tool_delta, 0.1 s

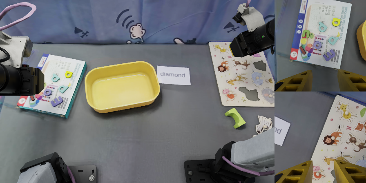R 331 472 383, -14 93 33, 91 0 41, 26. L -260 438 236, -3 90 43, 100 2 2, 32. Camera 625, 3 90 44, 100 -3 0

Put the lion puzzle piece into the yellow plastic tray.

R500511532504500488499 L494505496500499496501
